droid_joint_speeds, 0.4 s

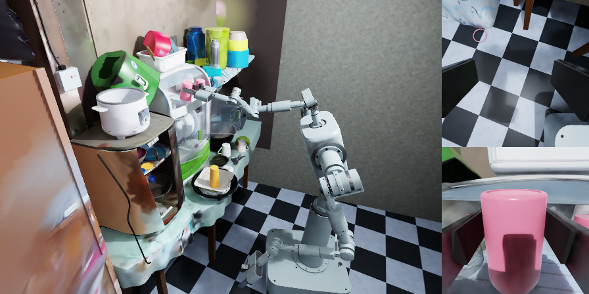R joints 8 79 49 -88 -19 73 47, 878 -244 685, 96 -24 15, -25 -97 1, 66. L joints -87 -88 103 -100 15 45 -18, 460 406 -212, 51 1 -86, -1 -100 -2, 88. Base. Camera 461 1327 1238, 11 -85 -52, -99 -13 0

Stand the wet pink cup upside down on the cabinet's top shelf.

[-0.01, 0.00, 0.01, 0.10, 0.05, -0.04, 0.00, 0.29, 0.00, 0.00, 0.00, 0.00, 0.00, 0.00, 0.00, 0.01, 0.000, 0.000, 0.000]
